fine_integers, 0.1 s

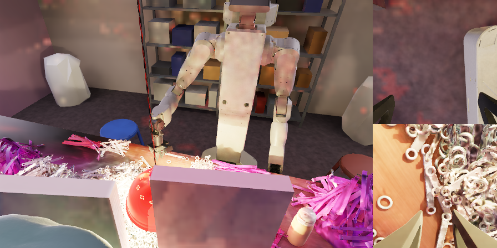R 400 -371 109, 19 9 -98, 85 -51 12, 32. L 116 333 -320, 18 8 -98, -12 -99 -10, 89. Base. Camera 1266 33 986, -79 -22 -57, -27 96 0
40028,-37092,10853,26926,15438,3287,3223,11628,33311,-31991,-30337,1935,-2647,8934,0,0,0

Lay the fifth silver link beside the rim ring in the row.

38323,-41596,8659,27853,14517,2666,3178,11631,33311,-31987,-30338,1930,-2649,8933,-8,-3,1
